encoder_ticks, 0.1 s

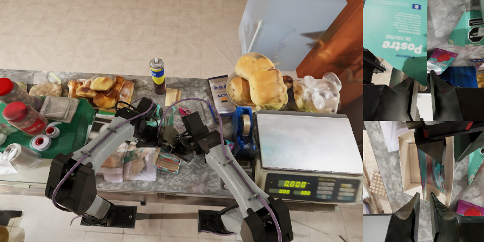R joints 29 81 60 -46 -30 -40, 227 -30 128, 6 60 -79, 97 -22 -9, 15. L joints -22 96 70 -58 19 -109, 273 24 108, -3 -33 -94, 100 -7 -1, 17. Camera 7 -45 894, 43 1 -90, 5 -100 1
2379,2965,2732,1525,1708,1592,15,1796,3145,2846,1390,2261,807,17

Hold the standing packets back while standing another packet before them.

2374,2959,2770,1479,1707,1586,14,1796,3145,2846,1390,2261,807,17
